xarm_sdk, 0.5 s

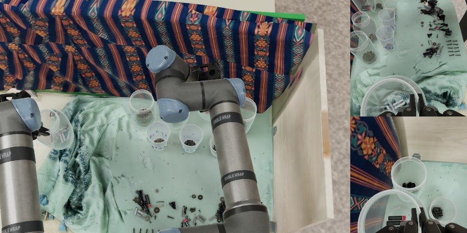R 628 -112 255, 4 -53 -85, -100 -9 1, 7. L 447 358 364, 0 -52 -85, -100 0 0, 7. Camera 72 -32 1459, 38 3 -92, 8 -100 0
right.set_servo_cartesian([628.3, -112.3, 254.9, 179.5, -32.0, -84.3])
right.set_gripper_position(63)
left.set_servo_cartesian([447.4, 358.0, 363.9, -179.7, -31.4, -90.1])
left.set_gripper_position(65)

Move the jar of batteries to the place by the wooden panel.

right.set_servo_cartesian([627.8, -112.3, 300.0, 179.7, -31.9, -84.4])
right.set_gripper_position(5)
left.set_servo_cartesian([447.4, 357.9, 363.9, -179.7, -31.5, -90.0])
left.set_gripper_position(0)
